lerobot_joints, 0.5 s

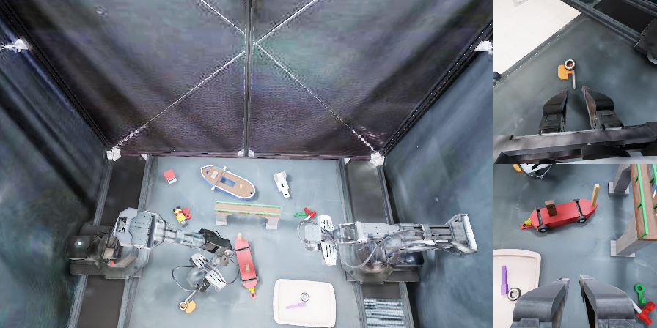R joints -1 -42 47 0 50 0, 0 -203 203, 0 57 -82, 100 0 0, 9. L joints -1 26 17 -34 85 147, -129 172 35, -54 52 -67, 69 72 0, 29. Camera -222 6 1251, 44 0 -90, 2 -100 1
{"right_j1.pos": -1.3, "right_j2.pos": -42.4, "right_j3.pos": 46.6, "right_j4.pos": 0.1, "right_j5.pos": 49.5, "right_j6.pos": 0.4, "right_grip.pos": 14, "left_j1.pos": -1.3, "left_j2.pos": 26.2, "left_j3.pos": 16.7, "left_j4.pos": -34.3, "left_j5.pos": 84.7, "left_j6.pos": 146.6, "left_grip.pos": 45}

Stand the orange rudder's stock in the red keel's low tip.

{"right_j1.pos": -1.3, "right_j2.pos": -42.4, "right_j3.pos": 46.6, "right_j4.pos": 0.1, "right_j5.pos": 49.5, "right_j6.pos": 0.4, "right_grip.pos": 14, "left_j1.pos": -3.9, "left_j2.pos": 27.5, "left_j3.pos": 20.7, "left_j4.pos": -36.2, "left_j5.pos": 79.3, "left_j6.pos": 148.2, "left_grip.pos": 45}
